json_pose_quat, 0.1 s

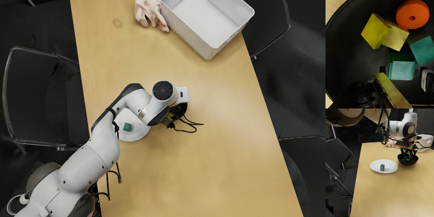R 814 -134 44, 19 -2 -98, 14 99 0, 48. Camera 569 -243 1078, 18 12 -98, 54 -84 0
{"arm": {"position": [0.814, -0.134, 0.044], "rotation": [0.095, 0.071, 0.993, -0.006], "gripper": 0.048}}

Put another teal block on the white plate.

{"arm": {"position": [0.820, -0.135, 0.033], "rotation": [0.106, 0.076, 0.991, -0.011]}}
